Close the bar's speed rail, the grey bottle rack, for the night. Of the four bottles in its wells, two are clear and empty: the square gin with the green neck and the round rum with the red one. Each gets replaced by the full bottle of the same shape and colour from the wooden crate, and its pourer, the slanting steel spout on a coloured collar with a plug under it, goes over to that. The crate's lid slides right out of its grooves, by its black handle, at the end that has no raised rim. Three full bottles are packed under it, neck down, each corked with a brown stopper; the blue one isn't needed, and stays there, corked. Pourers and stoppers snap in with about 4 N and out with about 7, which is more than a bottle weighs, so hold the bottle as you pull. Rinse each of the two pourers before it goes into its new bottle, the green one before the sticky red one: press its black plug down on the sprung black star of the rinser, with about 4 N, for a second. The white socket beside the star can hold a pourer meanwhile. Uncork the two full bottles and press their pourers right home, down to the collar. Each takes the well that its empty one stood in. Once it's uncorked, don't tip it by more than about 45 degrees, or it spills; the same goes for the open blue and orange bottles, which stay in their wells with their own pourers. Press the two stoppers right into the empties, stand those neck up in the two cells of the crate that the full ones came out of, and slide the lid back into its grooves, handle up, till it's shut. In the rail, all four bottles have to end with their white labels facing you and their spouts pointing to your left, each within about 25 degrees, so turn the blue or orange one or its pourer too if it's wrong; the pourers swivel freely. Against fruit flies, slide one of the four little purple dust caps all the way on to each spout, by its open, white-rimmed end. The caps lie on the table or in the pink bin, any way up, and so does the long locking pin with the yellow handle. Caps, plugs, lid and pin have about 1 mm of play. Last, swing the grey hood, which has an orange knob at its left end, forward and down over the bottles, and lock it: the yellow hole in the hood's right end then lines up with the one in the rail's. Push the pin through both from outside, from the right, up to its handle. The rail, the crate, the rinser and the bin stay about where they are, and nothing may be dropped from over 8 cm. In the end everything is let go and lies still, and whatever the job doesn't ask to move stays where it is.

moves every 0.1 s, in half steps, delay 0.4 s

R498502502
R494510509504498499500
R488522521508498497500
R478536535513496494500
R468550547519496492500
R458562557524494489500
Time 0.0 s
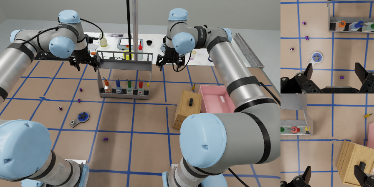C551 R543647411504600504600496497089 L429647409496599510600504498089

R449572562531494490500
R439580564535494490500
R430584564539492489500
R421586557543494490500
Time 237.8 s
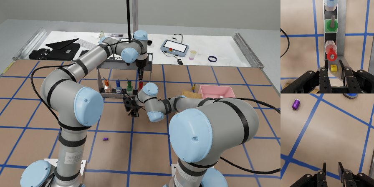C551 R481718382459591511469475592029 L505684434501600499506501600026

R412530374471522518500
R428526385474518515500
R441520403478516512500
R457516421481512510500
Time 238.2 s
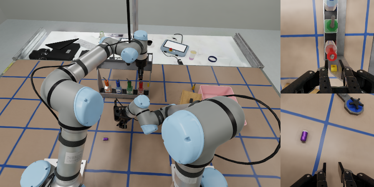C551 R466723367451587506483484597029 L505684434501600499506501600026

R469512443485508507500
R481510463491504504500
R490506477494502501500
R495506487
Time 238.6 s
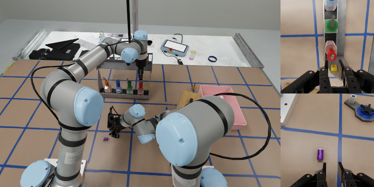C551 R455726352445583501492494600029 L505684434501600499506501600026

R499504492
R499504496
R500504498
hold
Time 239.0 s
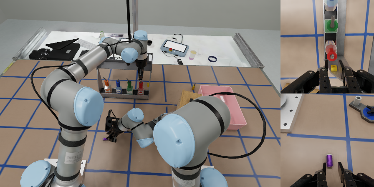C551 R452727346443582498496499600029 L505684434501600499506501600026

hold
hold
hold
hold
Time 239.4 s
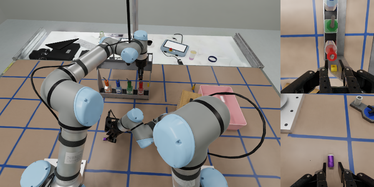C551 R451727345443582498496500600029 L505684434501600499506501600026

hold
L496500501500502500500
L485498505500508500500
L469498508502516500500
L449498509502528500500
L429496513502538500500
L411496514502548502500
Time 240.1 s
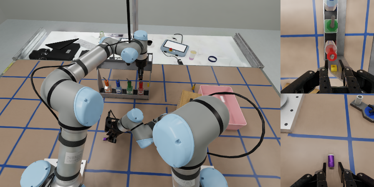C551 R452728345443582498496500600029 L505684434501600499507501600026

L397496515502556502500
L384496513502562502500
L378496510500566502500
L375496507500568500500
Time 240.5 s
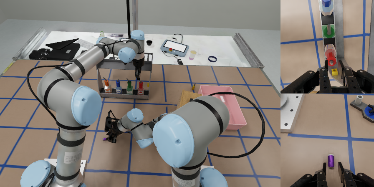C551 R452728345443582498496500600029 L500684435501600500517500599026

L377498505500568500500
L382498501500566500500
L392498498500560500500
L406500495500552502500
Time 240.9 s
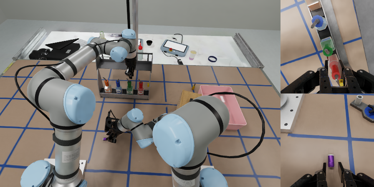C551 R451728345443582498496500600029 L487684437500600500540500591026

L422500494500544502500
L442500494500532502500
L463500497500522500500
L479500498502512500500
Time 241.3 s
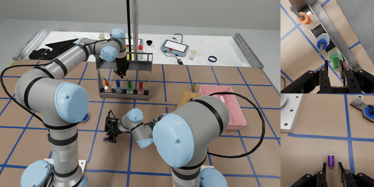C551 R451728345443582498496500600029 L473684437500600500564500577026

L490500500502506500500
L494498499
L498498500
hold
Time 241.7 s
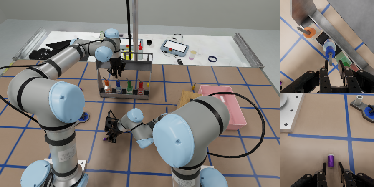C551 R451728345443582498496500600029 L465684436500600500575500567026

hold
hold
hold
R496508499 L500510500
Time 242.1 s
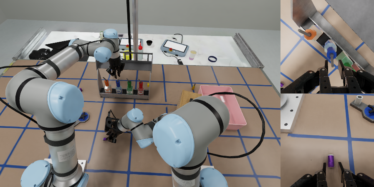C551 R451728345443582498496500600029 L464684436500600500576500565026

R489516498 L500520500498498500500
R483524497 L500530500
R479532496 L500538500
R477534496 L500544500
R477536496 L500546500
R483528497 L500538500
R486524499 L500530500
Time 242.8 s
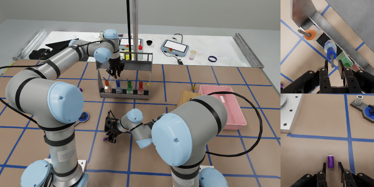C551 R451729345443582498496500600029 L464685436500600501576500565026

R489518498 L500524500
R492514499 L500518500
R494512499 L500516500
R496510499 L500512500
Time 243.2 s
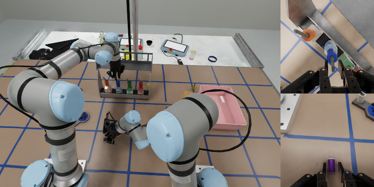C551 R448732345443582498496500600029 L464689436500600500575500566026

R498508498 L500510500
R498506498 L500508500500498500475
R498504498 L500508500500498500475
R498504498500500500472 L500506500500498500475
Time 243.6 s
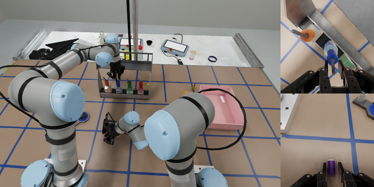C551 R447734345443582498496500600029 L464691436500600500575500566026

R500504498500500500472 L500506500
R500504498500500500472 L500504500500500500485
L500502500500500500493
R500494498500500500483 L500502498500506500493
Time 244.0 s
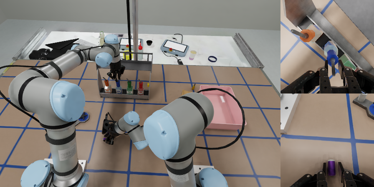C551 R447734345443582498496500600029 L464692436500600500575500566020

R502488498500500500485 L500502498498512500493
R502482498500500500485 L500502498498518500493
R502480500500500500485 L499502496498516500493
R500478500 L500502498498520500493
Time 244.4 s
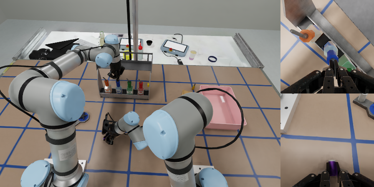C551 R446735345443582498496500600016 L464692437500600501575500566007

R500480500 L500502498500522500493
R500480500 L500502498500524500493
R500480500 L500502498500526500493
R500480502 L500502498500524500493
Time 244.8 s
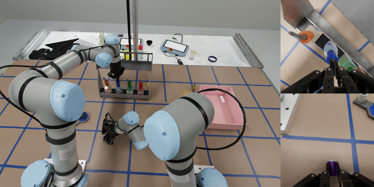C551 R446734345443582498496500600016 L464692437500600501578500562007

R500482502 L499502496498518500493
R500484502 L499502496498518500493
R500484502 L499502496498516500493
R500484502 L499502496498516500493
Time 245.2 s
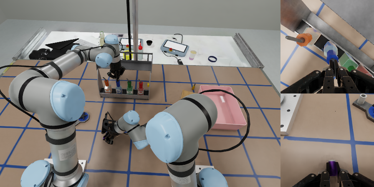C551 R447732345443582498496500600016 L464692437500600501584500555007

R498486502 L499502496498516500493
R498486502 L500502498498516500493
R498486502 L500502498498514500493
R500486502 L500502498500514500493
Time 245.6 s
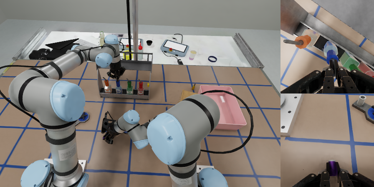C551 R447730345443582498496500600016 L464692437500600501588500548007

R500486502 L500502498500514500493
R500486502 L500502498500514500493
R500488502 L500502498500512500493
R500490502 L499502496498524500493
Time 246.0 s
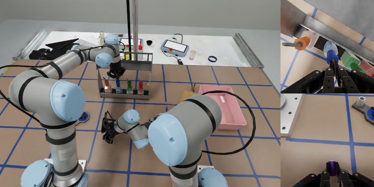C551 R447729345443582498496500600016 L464692437500600501590500543007

R500492502 L499502496498538500493
R498494502 L497502496498550500493
R498494502 L497502496498558500493
R498496502 L497502496498564502493
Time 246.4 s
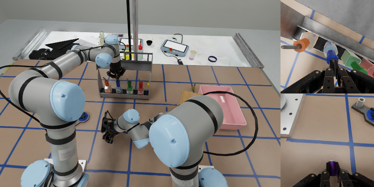C551 R447728345443582498496500600016 L464692437500600501593499538007

L498502498500566502493
L498502498500566502493
L498502498500566502493
L500502498500566500493
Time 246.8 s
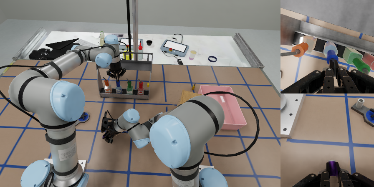C551 R447728345443582498496500600016 L464692437500600501598499520007

L500502498498568500493
L499502496498568500493
L499502496498568500493
L500502498498568500493
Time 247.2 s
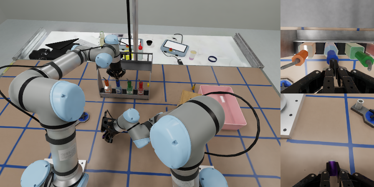C551 R446727345443582498496500600016 L463692437500600501600500493007

L500502498498566500493
L500502498498566500493
L498502498500566500493
L498502498500566500493
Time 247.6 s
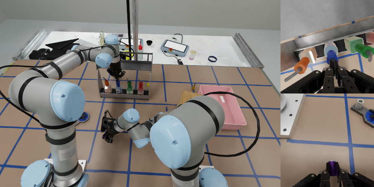C551 R446727345443582498496500600016 L463692437500600501595500469007

L498502498500568500493
L500502498500568500493
L500502498498568502493
L500500498498568502493
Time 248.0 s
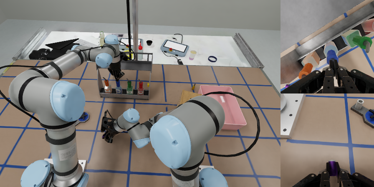C551 R446727345443582498496500600016 L463692437500600501581500441007

L500500498498566502493
L500500498498566500493
L500500500500566500493
L500500500500568500493
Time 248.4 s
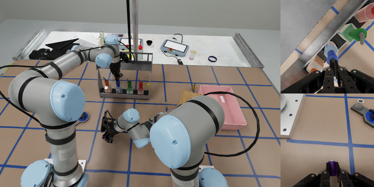C551 R446727345443582498496500600016 L463692437500600501562500421007

L500500500500568500493
L500500500500566500493
L500500500500564500493
L500500498500556500493
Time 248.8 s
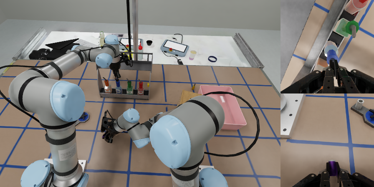C551 R446727345443582498496500600016 L463692437500600500538500407007

L500500498500546500493
L500500498498532500493
L500500498498520500493
L500500498498512500493
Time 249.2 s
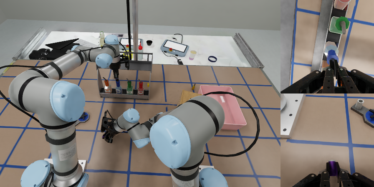C551 R446727345443582498496500600016 L463692437500600501511501401007

L500500498498506500493
hold
hold
L500500498500502500519
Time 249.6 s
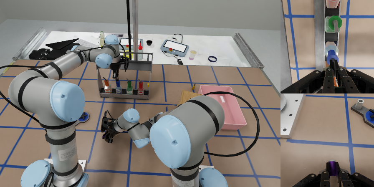C551 R446727345443582498496500600016 L463692437500600501496501400007

L500500498500502500519
L500500498500500500519
L500500498500500500519
L502488500500500500513
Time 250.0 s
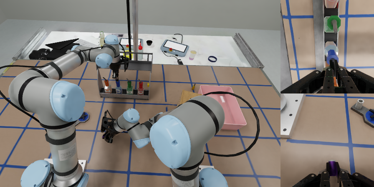C551 R446727345443582498496500600016 L463692437500600500494500400007

L502474500
L502462500
L502452502
L498448500
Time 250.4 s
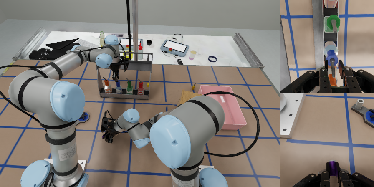C551 R446727345443582498496500600016 L463693437500600500494500400026

L498446500
L491448498
L485448497
L479450496
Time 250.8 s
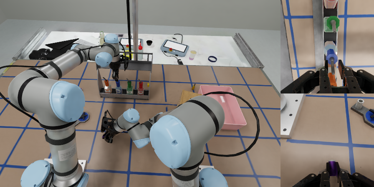C551 R446727345443582498496500600016 L463691437500600500494500400026

L475452495
L472454493
L472456491
L470456491
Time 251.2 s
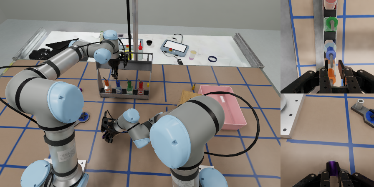C551 R446727345443582498496500600016 L462685436500600500494500400026

L470456491
L470458491
L470458491
L470458491
